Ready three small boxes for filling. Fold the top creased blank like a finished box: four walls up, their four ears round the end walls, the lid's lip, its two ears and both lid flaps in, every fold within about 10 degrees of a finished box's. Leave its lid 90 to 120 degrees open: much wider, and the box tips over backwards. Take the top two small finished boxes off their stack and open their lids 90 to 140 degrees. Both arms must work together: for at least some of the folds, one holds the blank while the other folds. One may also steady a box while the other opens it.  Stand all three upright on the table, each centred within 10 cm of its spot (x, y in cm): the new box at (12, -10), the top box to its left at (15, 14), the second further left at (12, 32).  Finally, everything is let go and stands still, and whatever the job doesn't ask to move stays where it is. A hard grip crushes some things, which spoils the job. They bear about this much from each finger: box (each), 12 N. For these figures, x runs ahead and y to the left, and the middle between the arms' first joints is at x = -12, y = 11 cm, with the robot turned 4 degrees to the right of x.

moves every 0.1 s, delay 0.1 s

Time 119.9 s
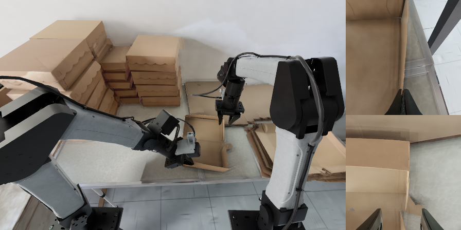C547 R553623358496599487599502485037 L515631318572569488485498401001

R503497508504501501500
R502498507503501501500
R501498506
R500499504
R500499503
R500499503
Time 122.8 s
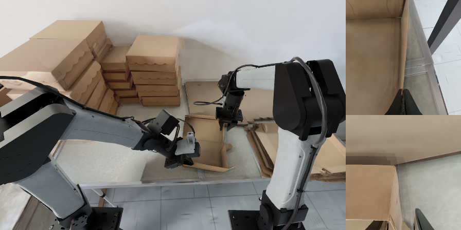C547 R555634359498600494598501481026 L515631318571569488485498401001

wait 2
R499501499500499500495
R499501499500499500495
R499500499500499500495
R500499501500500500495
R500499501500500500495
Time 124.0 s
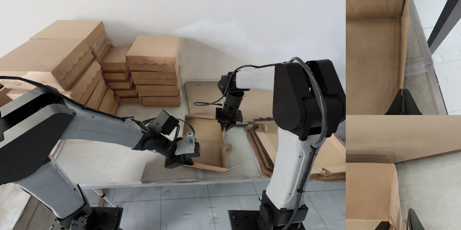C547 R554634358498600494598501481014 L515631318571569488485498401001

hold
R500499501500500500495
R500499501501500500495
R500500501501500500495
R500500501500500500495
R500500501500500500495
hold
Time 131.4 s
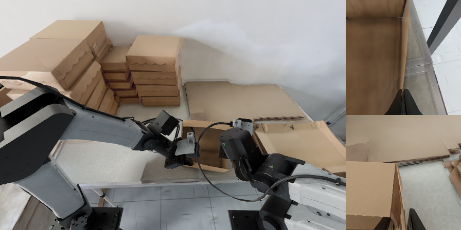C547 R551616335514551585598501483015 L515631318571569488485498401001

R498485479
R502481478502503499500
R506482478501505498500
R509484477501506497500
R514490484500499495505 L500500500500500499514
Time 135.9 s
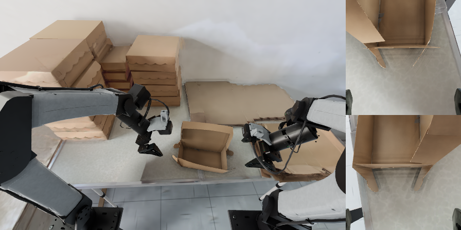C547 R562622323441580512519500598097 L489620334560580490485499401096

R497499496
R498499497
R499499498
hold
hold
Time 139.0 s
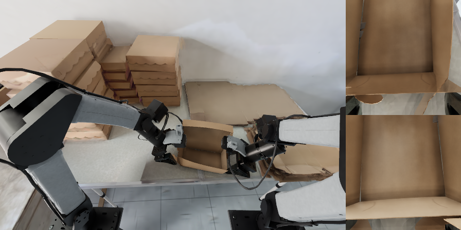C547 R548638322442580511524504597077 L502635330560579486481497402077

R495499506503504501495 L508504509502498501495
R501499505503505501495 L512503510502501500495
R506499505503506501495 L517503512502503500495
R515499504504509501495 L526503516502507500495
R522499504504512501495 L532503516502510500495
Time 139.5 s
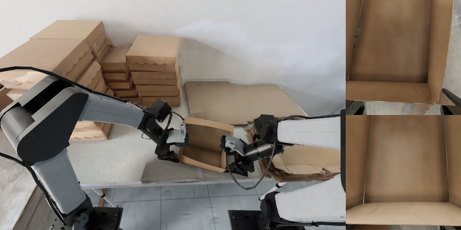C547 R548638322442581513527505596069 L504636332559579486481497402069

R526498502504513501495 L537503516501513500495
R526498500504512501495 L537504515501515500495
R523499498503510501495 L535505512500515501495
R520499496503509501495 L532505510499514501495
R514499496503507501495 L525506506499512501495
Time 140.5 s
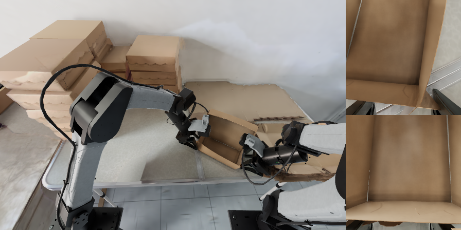C547 R564638323448581528551503586052 L524635342555580475460499408052

R516496490502500501495 L485502507499502500495
R517495490502498501495 L481500510499502500495
R516481490502496501500 L479484511
R514467489502493501500 L481469508
R511454488502491500521 L486451506501502500521
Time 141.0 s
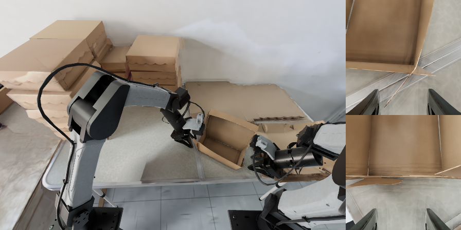C547 R573633320447580530552502586045 L517634344554580472458496409045

R508448485501491501521 L489437506502502498521
R501463483499493501512 L492451504502501498512
R495481484497495502500 L492473500
R491496485496496502500 L493494497
R494499490497498500500 L496501499
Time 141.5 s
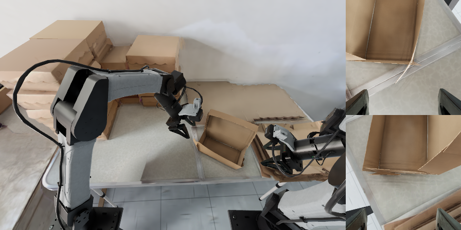C547 R576620318445578529546500589066 L515618346556579474458500409066

R497500493 L498501501
R499501495 L498500502
R500501496 L499500503
R499502497 L500500503
R499502498 L500500503
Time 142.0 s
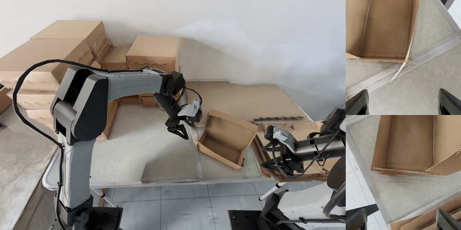C547 R575620317445579527545501589066 L514618345555579472457498410066

R499501498 L501501502
L501502502
L501502501
L500502501
L500503500
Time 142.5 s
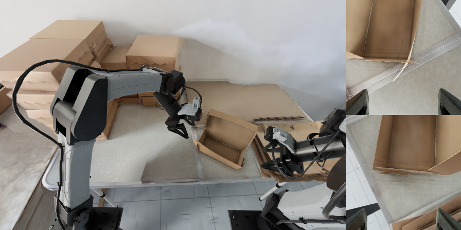C547 R575620316445579526545502589066 L515617346555579473457499410066

L500503500
R495510500500502501495 L497512502500502501495
R491520500500505501495 L494521503500503501495
R489528502501507500495 L492528504500505501495
R491529508502509499495 L490530504500505500495
R492526514504509498495 L493532501500505500495
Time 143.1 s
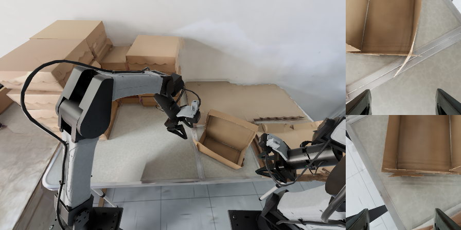C547 R571627313444579525547506588060 L513623347554579472455499411060

R493524518505509498495 L496532499500505500495
R493521522505507498495 L503530497500504499495
R493519526506506499495 L507529495500502499495
R496512525506505499495 L511521492500501499495
R498506521505505500495 L514514490500501499495
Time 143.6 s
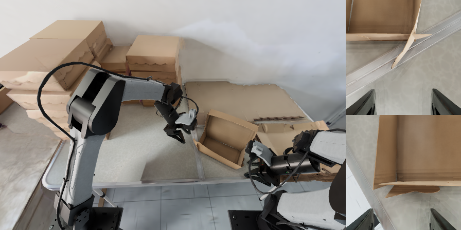C547 R565637314448581527551505586051 L512634348553580470452499412051

R499501518504504501495 L517508489500501500495
R498499515504503502495 L518506487499500500495
R497499512503502502495 L517507489498499501495
R496499511503502502495 L516506492498498501495
R495499510503502502495 L515505494498498501495
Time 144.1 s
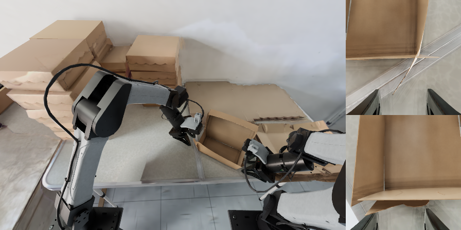C547 R565638317450581530553502584043 L518636346553579470450501413043

R495498511503502502495 L516503496498498501495
R495497512503501502495 L516500496499499501495
R495496513504501502495 L515500495499499501495
R496496512504501502495 L510501495499499501495
R498496511504502502495 L506502496499499501495
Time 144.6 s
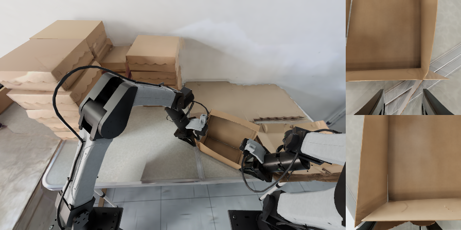C547 R563639318449581529554504584035 L523636345553579469450500413034

R507494505504501502495 L495499502499498501495
R515492499504501502495 L486496507500499501495
R521481495504500502505 L482484510
R522470496504498501507 L478471513
R519451497504496501536 L481450514500500500539
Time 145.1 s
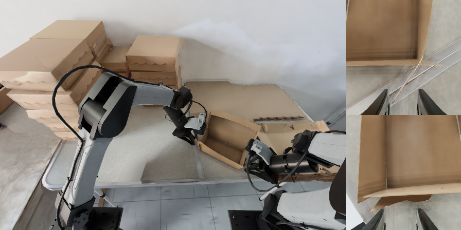C547 R568636316450581531557503582032 L520636347552579469451498413027

R517439496503496502532 L485435511500501500539
R508453496501496502516 L490446502500502500521
R498473494499496503500 L492465493
R491492493498497504500 L492485486497502502500
R495496497499498503500 L494491488
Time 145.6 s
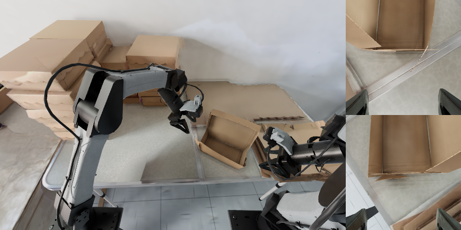C547 R575621316450580533556501583066 L516621353553579470452500413066

R499497501 L497490492
R500497502 L498490494
R501498503 L499490495
R502498504 L500491497
R502498504 L500494497
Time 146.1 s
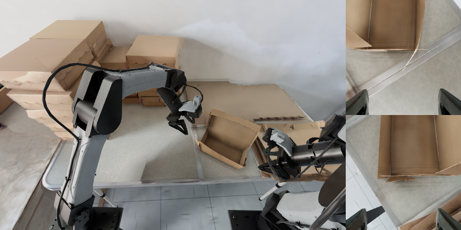C547 R573620315448580531555503584066 L515619351552579469451498413066

R501498503 L500499498
R500499502 L500502498
L500503499
L500503500
L500502500
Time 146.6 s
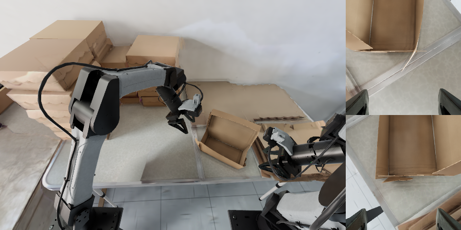C547 R574620315448579532555502584066 L515618351552579469451499413066

L500502500
hold
L500502500
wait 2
R486501503501500500495 L500506499500500500495
R471503506501500501495 L499510498500499500495
R461504506501501502495 L498512497500499500495
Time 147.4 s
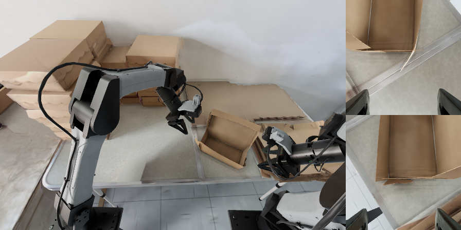C547 R572620316447579531553501585063 L515619350552579468451497413063

R459507506500505503495 L499511498501499499495
R461509509500507503495 L500508500503499498495
R467510511500508503495 L500504501504499497495
R476517514500509503495 L501505501504499497495
R484523517500510502495 L501506501504499497495
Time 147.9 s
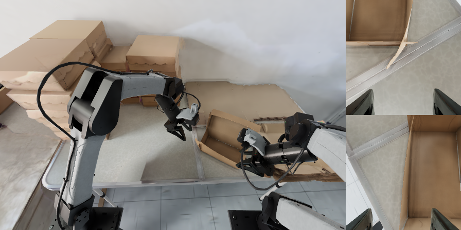C547 R554622317445578530549501587055 L512627347551579467451495413055

R492521515500509501495 L502504502503499498495
R497521515501508499495 L503506503503499498495
R501521515502506498495 L504507505503499498495
R502520510502505498495 L503507503502499499495
R504514508502504497495 L503509503502499499495
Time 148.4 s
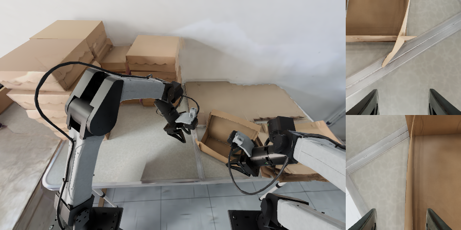C547 R549630320444577530553505585046 L512630347552579468451497413046

R505507507503504497495 L503511503501499499495
R505505506502503497495 L503513502501499500495
R504506503501503497495 L503510503501499500495
R504506502501502497495 L503511502500499500495
R504506501500502497495 L502513501499499501495
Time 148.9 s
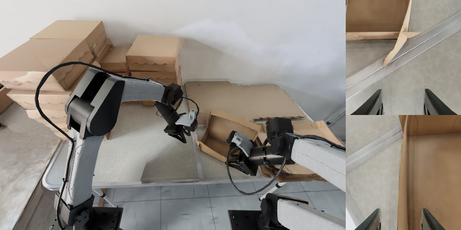C547 R549631321444576533554503584038 L512633347553579470451500413038

R504505501500502498495 L502516500499499501495
R503503501500501498495 L502518500499499501495
R501502500500501499495 L501519499498499501495
R501501500500500500495 L501516500498499502495
R500501499500500500495 L501513500498499502495
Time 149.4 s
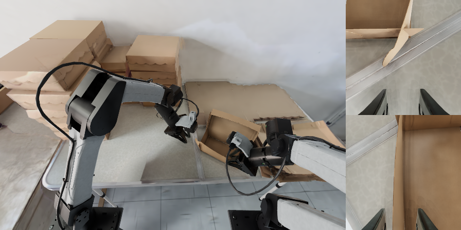C547 R550632322447578534556502583029 L513635347554579470451501413029

R500500500500500500495 L501511500498499502495
R500500500500500500495 L501511500498499502495
R500499500500500500495 L501511500498499502495
R500499500500500500495 L501509500498499501495
R500500500500500500495 L501504501499499501495
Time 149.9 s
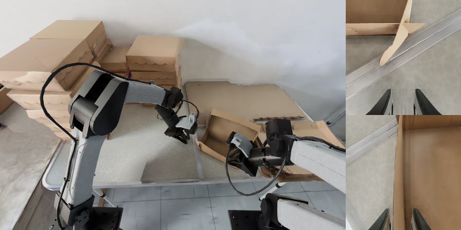C547 R550633322447578534556502583021 L513637347553579469451499413021

R500500500500500500495 L501500502500499500495
R500500500500500500495 L501499501501499500495
R500500500500500500495 L501499501501500500495
R500499500500500500495 L500499501501500500495
R500499500500500500495 L500499500500500500495
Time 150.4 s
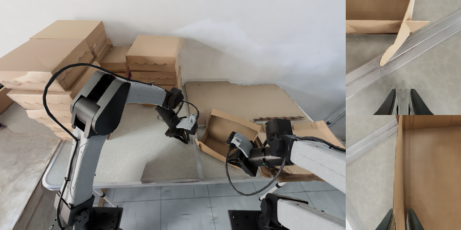C547 R550633322447578534556502583011 L513638347553579469452498412011

R500500500500500500495
R500500500500500500495
R500500500500500500495
R500500499
hold
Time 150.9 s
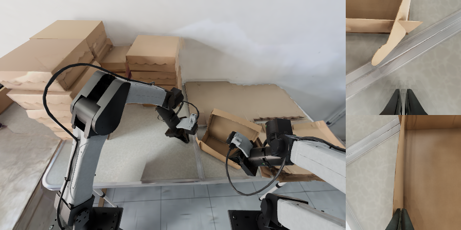C547 R550632322447577535556501583001 L513638347553579469452498412007

R499501498
R499501498
R500501498499500500508
R500501498 L506499500
L513498499
L518497498
L519500497
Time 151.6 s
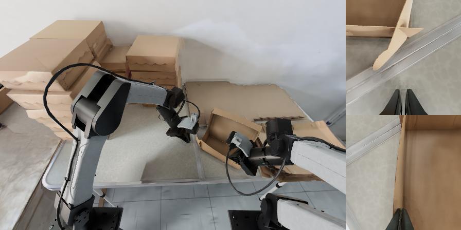C547 R550632322447577535556501583001 L515637347553579470452499412007

L515503497
L513504499
L512504500
L512503500
L511503499
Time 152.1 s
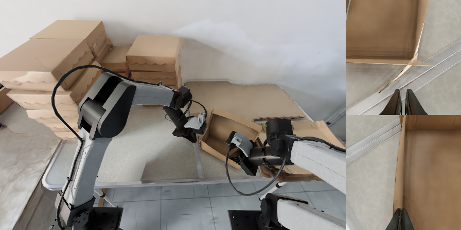C547 R550632322447577535556500583001 L521636346553579469451499413007

L510504500
L510504500
L510504500
L509504499
L509504499
